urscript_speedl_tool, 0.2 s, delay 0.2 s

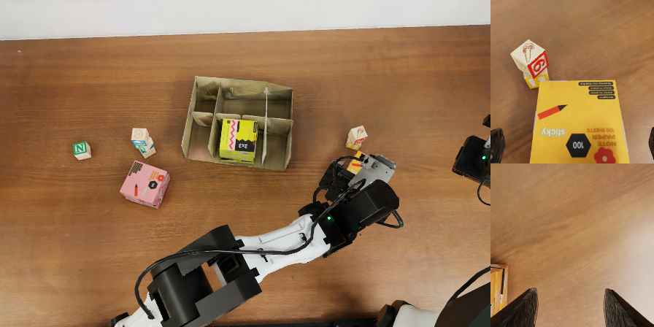R 434 717 278, 16 93 33, 89 0 -46, 44. L 253 802 283, 44 57 69, 84 0 -54, 100. Camera 899, 1 93 37, 100 -1 0

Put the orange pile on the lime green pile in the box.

speedl(in_tool([0.000, 0.000, 0.000, 0.00, 0.00, 0.00]), a=5) # right
rq_move(143) # right
speedl(in_tool([-0.095, -0.001, 0.056, 0.00, -0.05, 0.01]), a=5) # left
rq_move(0) # left
